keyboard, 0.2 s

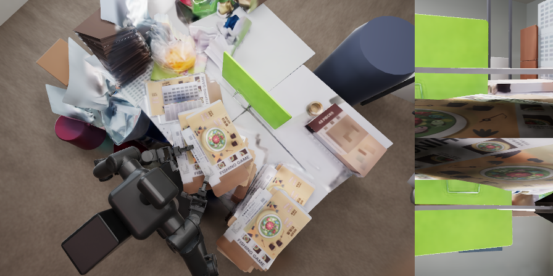R -3 1336 -2, 32 -2 95, -1 -100 -1, 26. L -107 1337 197, 96 1 29, -1 100 0, 4. Camera 1484, 0 98 19, 100 0 0

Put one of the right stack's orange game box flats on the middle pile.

R> a6 r9 s21 z4 L> a1 w2 x4
